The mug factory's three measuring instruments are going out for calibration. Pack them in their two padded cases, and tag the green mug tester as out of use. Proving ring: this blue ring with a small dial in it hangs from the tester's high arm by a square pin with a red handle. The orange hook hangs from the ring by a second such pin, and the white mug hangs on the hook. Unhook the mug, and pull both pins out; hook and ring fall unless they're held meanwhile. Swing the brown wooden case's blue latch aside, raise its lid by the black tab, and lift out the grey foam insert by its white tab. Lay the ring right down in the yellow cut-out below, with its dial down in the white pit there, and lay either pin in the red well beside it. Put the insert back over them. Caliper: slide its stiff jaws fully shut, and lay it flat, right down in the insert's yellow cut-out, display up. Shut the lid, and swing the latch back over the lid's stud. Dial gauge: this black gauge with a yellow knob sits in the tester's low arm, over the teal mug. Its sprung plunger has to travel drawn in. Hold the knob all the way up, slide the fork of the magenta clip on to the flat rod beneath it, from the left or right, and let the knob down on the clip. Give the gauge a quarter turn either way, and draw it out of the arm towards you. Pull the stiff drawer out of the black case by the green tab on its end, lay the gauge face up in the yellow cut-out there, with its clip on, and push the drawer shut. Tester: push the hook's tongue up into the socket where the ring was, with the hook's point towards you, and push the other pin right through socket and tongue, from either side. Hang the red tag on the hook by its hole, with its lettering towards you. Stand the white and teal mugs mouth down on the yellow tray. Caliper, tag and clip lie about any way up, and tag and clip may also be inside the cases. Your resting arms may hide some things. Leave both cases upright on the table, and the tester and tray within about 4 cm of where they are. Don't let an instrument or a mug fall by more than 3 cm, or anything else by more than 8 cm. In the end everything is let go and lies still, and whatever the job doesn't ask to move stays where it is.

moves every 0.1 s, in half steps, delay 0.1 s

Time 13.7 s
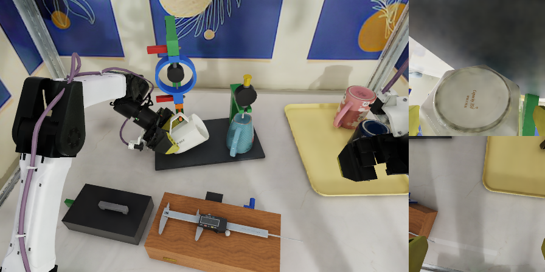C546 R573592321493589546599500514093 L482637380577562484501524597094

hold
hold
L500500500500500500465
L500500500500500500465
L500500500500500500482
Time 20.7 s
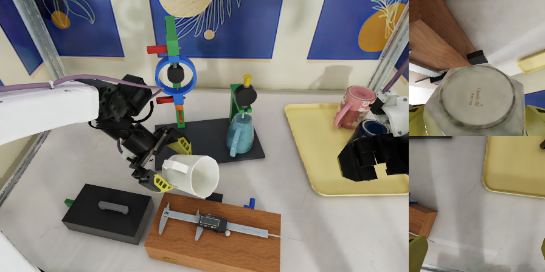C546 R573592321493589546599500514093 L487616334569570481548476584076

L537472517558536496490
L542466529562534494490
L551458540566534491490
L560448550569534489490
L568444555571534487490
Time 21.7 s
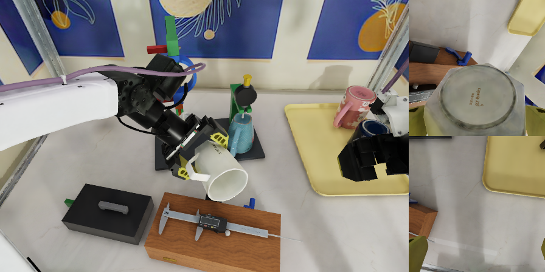C546 R573592321493589546599500514093 L506606336570570488569436534076

L595456569571526485490
L601454571573526485490
L605452571575524483490
L610452572575522483490
L583458564563514485490
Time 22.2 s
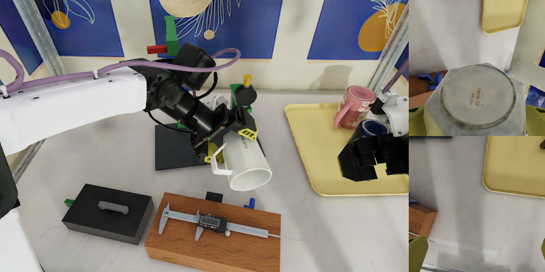C546 R573592321493589546599500514093 L521602340573568493568427502076

L585456566563512483490
L591454566565512481490
L585454564559508482490
L595454563563510481490
L601452563567510479490
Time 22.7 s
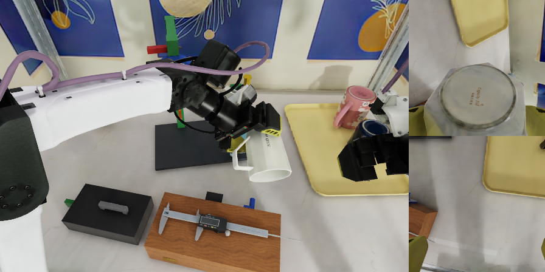C546 R573592321493589546599500514093 L534601344576564498562425477076

L591450564563506479490
L599450561565506479490
L603450561569506477490
L595448561565504477490
L601452559567504477490
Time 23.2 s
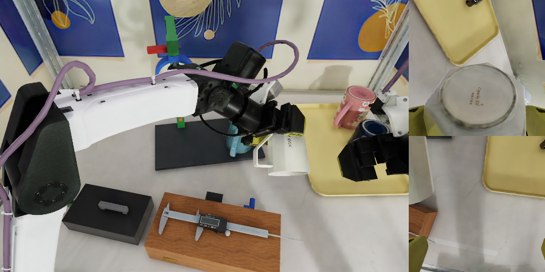C546 R573592321493589546599500514093 L546601346579561502556429457076

L607452560569504477490
L597448559564500475490
L602452557568500475490
L604454555570500475490
L596448557566498473490
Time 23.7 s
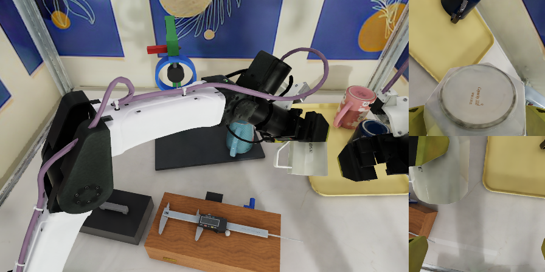C546 R573592321493589546599500514093 L561604348582557507548439437076

L600454553568496473490
L600460553572494473490
L594452553568492471490
L594460551570492473490
L594466551572490473490
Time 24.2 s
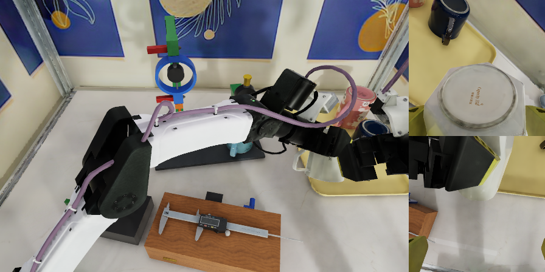C546 R573592321493589546599500514093 L573610349584553513542452423076

L586456552568488471490
L584464550568486473490
L578468549568484473490
L576462551568484473490
L564462548562482473490
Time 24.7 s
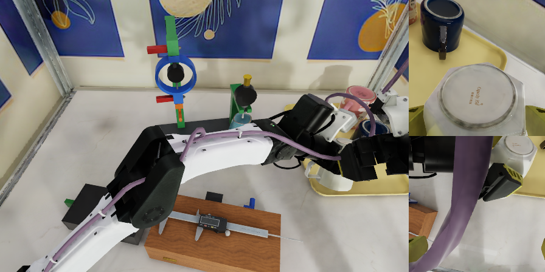C546 R573592321493589546599500514093 L586622350585548521537473411076

L554454548556482474490
L544444547552480472490
L540432547548480470490
L537426545546480471490
L537430541542482471490
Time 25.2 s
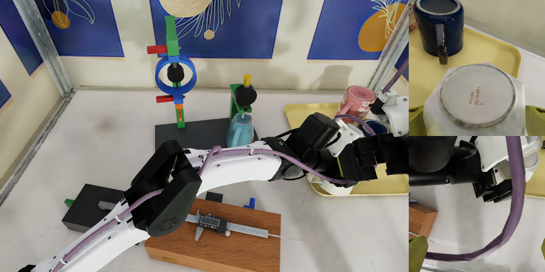C546 R573592321493589546599500514093 L590629352585546527537486408076

L535434538540482473490
L533440534538482473490
L533446534536482475490
L530444532534482475490
L526444532530482476490
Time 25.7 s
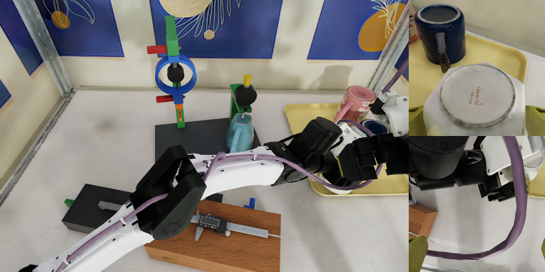C546 R573592321493589546599500514093 L592629353585542531537493407076

L520442533526482478490
L518442533524482476490
L518442533524482476490
L518442533524482478490
L516442531522484478490
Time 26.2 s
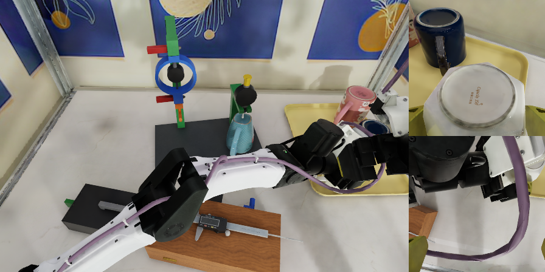C546 R573592321493589546599500514093 L594629353585540534538496408076

L512442529520486478490
L508444525517488481490
L506446522513490481490
L505454516509494485490
L505466510505498488490
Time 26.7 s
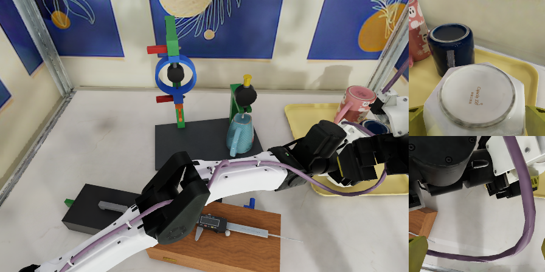C546 R573592321493589546599500514093 L595626356585533541543500410076

L504476504503500492490
L502486502
L500496500
hold
hold
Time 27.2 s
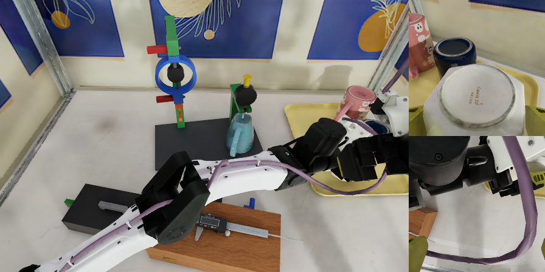C546 R573592321493589546599500514093 L596622357586528542544500410076

hold
L500514498
L500526498
L500530498500500498490
L500540498
L498552496498500504490
L496564496495500508490
L496572496495500510490
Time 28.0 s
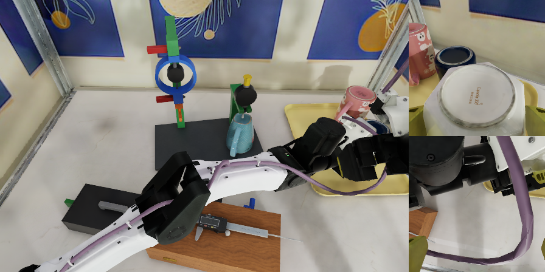C546 R573592321493589546599500514093 L596620357587523543544500410076

L494578496495500510490
L494580494495500510490
L494572494495500510490
L494562494495500510490
L496554496495500508490
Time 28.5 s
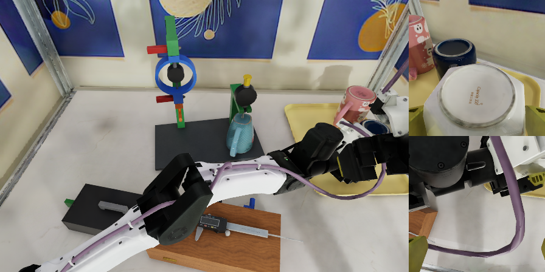C546 R573592321493589546599500514093 L596624357587524542544500410076

L496550496495500508490
L496550496495500508490
L496548496495500508490
L496544496495500508490
L496534496496500506490
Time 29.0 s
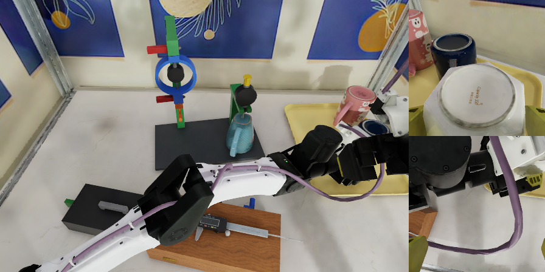C546 R573592321493589546599500514093 L596628357587526542544501410076

L496524496
L498510498
hold
hold
hold
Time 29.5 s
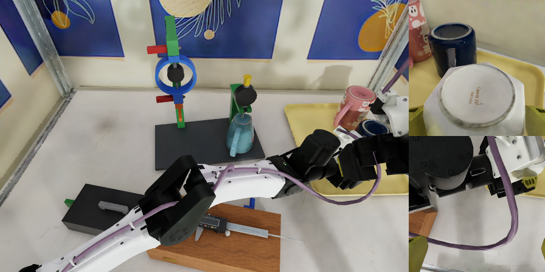C546 R573592321493589546599500514093 L595630357586528542544500410076

L500506498
L500512498
L500512498
L500512498
L500512498500500502519
L500512498498500502519
L500514498498500502515
L496526496497500508500
L496530496497500508500
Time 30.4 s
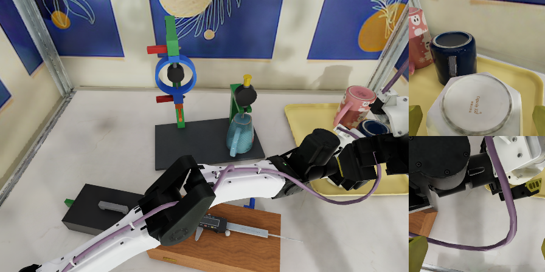C546 R573592321493589546599500514093 L596628357587524543544500410093

L496528496495500508500
L496528498495500508500
L496528498497500508500
R484510495496486500460 L496526498497500508500
R469522488492470503460 L496524498496500506500
R459518483492456501464 L490514497
R450516478490448501483 L485502493500500500500
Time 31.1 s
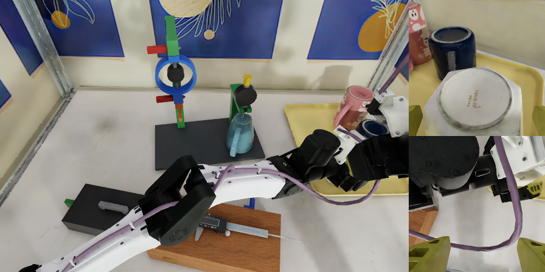C546 R571592321491589546598500520050 L596630357587527542544500410093

R448508472490444499492 L467478484
R448502468490442497500 L457420481507500485500
R452494469494446496500 L450360478513502479500
R466494476496460500500 L469362486512502477500
R468494476496464500500 L469362486512504477500
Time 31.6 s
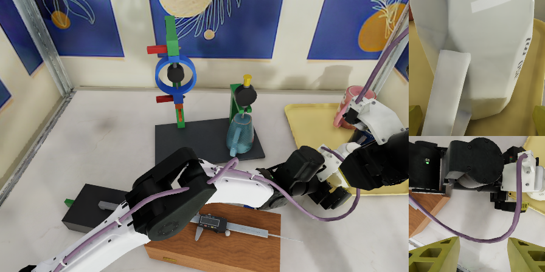C546 R563592318481589540587497548038 L584644351582540540544500410093

R472496478494468500500 L473370488512504477500
R468492476496464500500 L452382479511510485500
R466494476496464500500 L446380478511516485500
R466496476496462500500 L436378477511522487500
R472498478494468500500 L459378487513520483500
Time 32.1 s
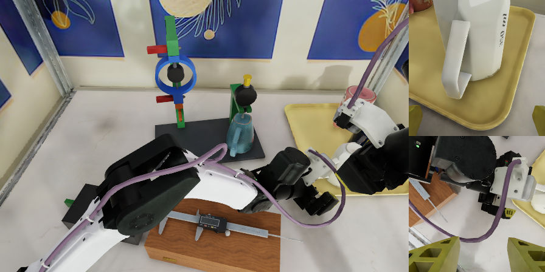C546 R559590316476589538577494564038 L573641344582544537541501409093

R472498480496470502500 L455382493513520483500
R468498478496466502500 L447392492513522485500
R464498477496464502500 L430406481509526491500
R468500478496470502500 L451402488511522487500
R468504480496470502500 L451402486511522489500
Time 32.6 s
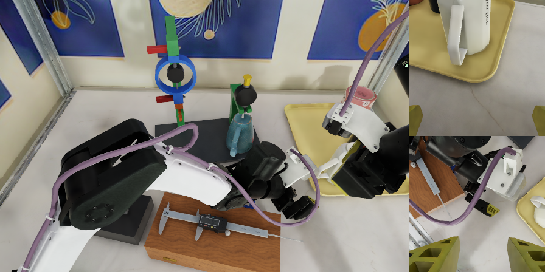C546 R555589315471589535564491576038 L559636339583548528531501405093

R466510480496468502500 L442414478510524493500
R460512479496464502500 L426424471508528497500
R467514482494470504500 L440430480508524495500
R465524485494470504500 L438436478506524498460
R461536485494468504500 L434440473506524500460
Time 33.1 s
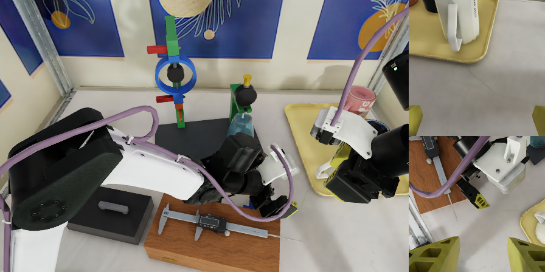C546 R550589312466588532551489585038 L547631335585550520521503402083

R451544486494464504500 L419444466504528504476
R459534491496470506500 L438442474504524500500
R457544493497474508500 L436442473504524500500
R453562491495474510500 L429452467504526502500
R447578486493472511500 L415456460502528504500
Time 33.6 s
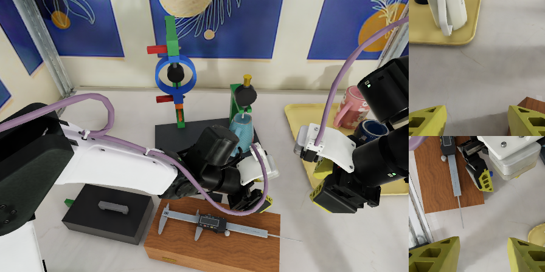C546 R544596310461589524537491593038 L534628330583555510510503401051

R457556491495478512500 L434454469502524500500
R461550493497484512500 L431456467502524502500
R461556491497486514500 L427460459500526504500
R461574481493486513500 L410464454500528506500
R469556484493490513500 L427462461500524502500
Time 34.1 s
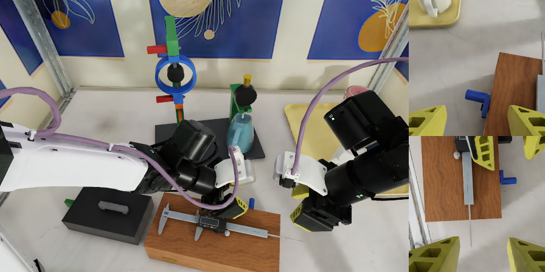C546 R538612308457589514526497597038 L519626325579561501498503400051

R467542492497494512500 L431466459500526502500
R468532498499496512500 L435470459498526502500
R468536494497498510500 L431472459498524502500
R473532494495498508500 L437470460498522500500
R477528494495500508500 L447470462498520500500
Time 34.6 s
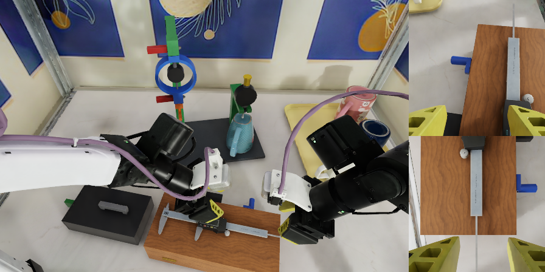C546 R535619307454588514523497597038 L508624321575566494489503401051

R482524495492500507500 L459472467496518498500
R485520493492500505500 L470478468496516496500
R489516491492500505500 L478480472498514494500
R491514489492498503500 L484480471498512494500
R495516488490498503500 L484480473498512494500
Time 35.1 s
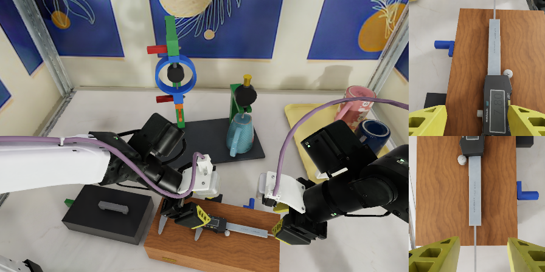C546 R533620308453587515523496597038 L502626317571569488483501401051

R495514488490498503500 L486480473497510492500
R495514488490498503500 L488482473499512492500
R495512488492498503500 L490478475497510492500
R497506492 L495470480499508490500
R498502494 L497468484499506490500
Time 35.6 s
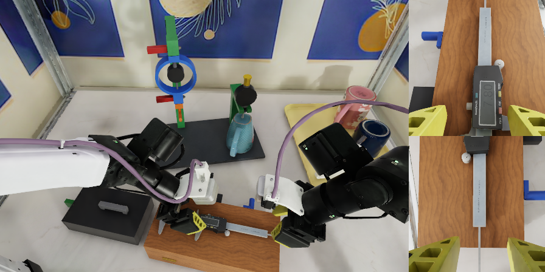C546 R532622307452587512523499597038 L501628315570570486480500402051

L497468486499506490500
L497468486499506490500
L497468486499506490500
L497472486499506490500
L497484490498504494500
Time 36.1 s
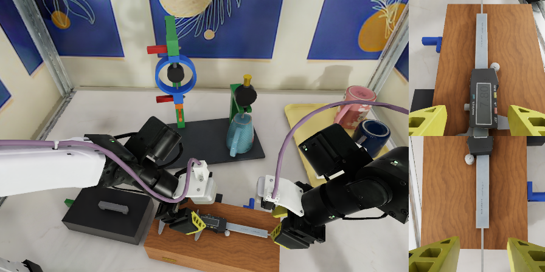C546 R532622306451587511522500598038 L501625314571569485479501402051

L498496494
L498502498
hold
L498502502
L498502504
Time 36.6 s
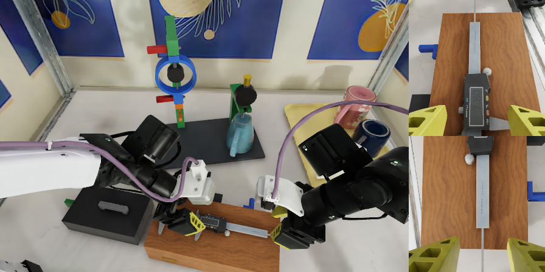C546 R532622306451587511522500597038 L500623313572567483477500403051

L498502504
hold
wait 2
R492508505502502500500 L510508501
R487516511 L518514503502498498500
R481524511 L526520502
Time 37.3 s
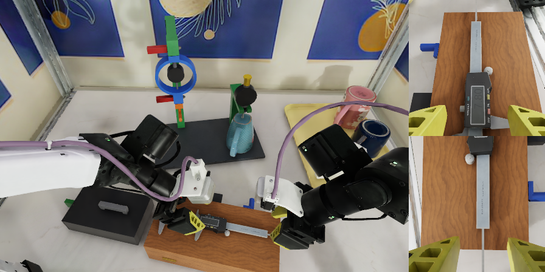C546 R531623306451587510522501597038 L500624313572567483477500403051

R481526515506502502500 L532526502
R481522515508502501500 L536526501500498498500
R483518517508504501500 L534522504
R485512519508504499500 L530520506
R489512517506502500500 L528518504
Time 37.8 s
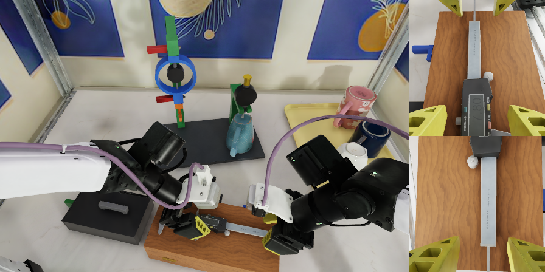C546 R528628306450586509522502598038 L503627312573566482477499403051

R491514515 L524520502
R493516511504502498500 L524522502502496500500
R492516507 L522522502
R497508508 L520518505
R499504510506502498500 L517512507
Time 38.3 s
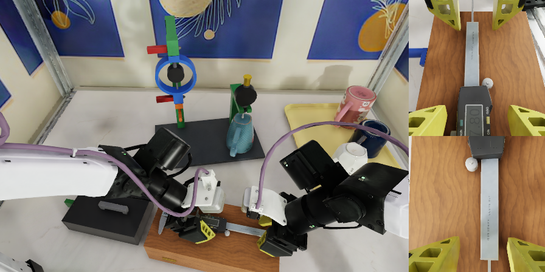C546 R526631306450586509522503598038 L506630311573565481476499403051

R499500512506502498500 L515510507
R501500512506500496500 L513510507
R501500510 L513510507
R501500510 L513510507
R499498510 L510508505
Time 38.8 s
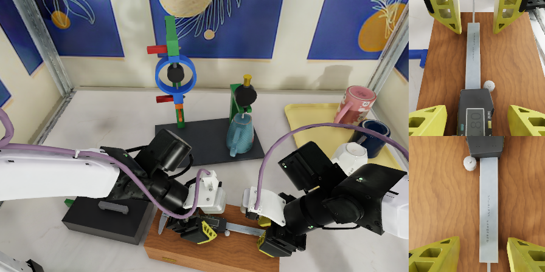C546 R526632307451587509522502597038 L507630311574565482477499403051

R499496508 L506504506
R498496506 L504500504
R498496504
R498496504
R498494504
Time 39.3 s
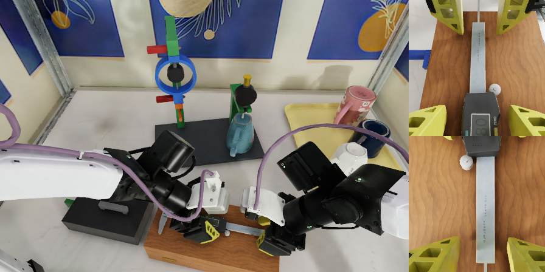C546 R527632307452587511523500597038 L508631312574566484478500402051

R498494504
R498494502
R498496500
hold
hold
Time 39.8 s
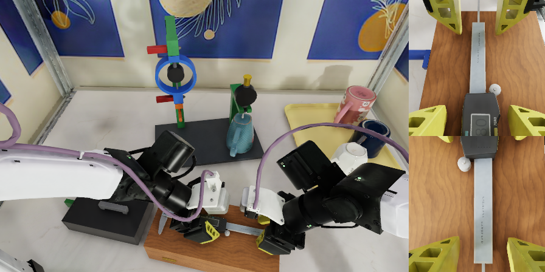C546 R526632308452587511523500597038 L508631312574566484478500402051

R500498500500500502469 L500500498498502502466
R500498500500500502469 L498500498498502502466
R500498500500500502486 L500500500500502502483
R500498498498500502493 L500500502500500500491
R500498498498500502493 L500500500500500502491
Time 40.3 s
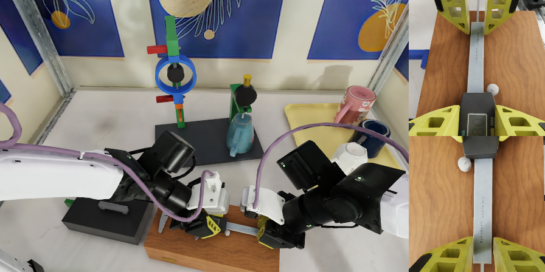C546 R526632308452587512523500597015 L508631312573566483478500402027

R500498498498500502493 L500500500500500502491
hold
R498498496
R498498496
R498498496
R498498496
R498498496
R498498496
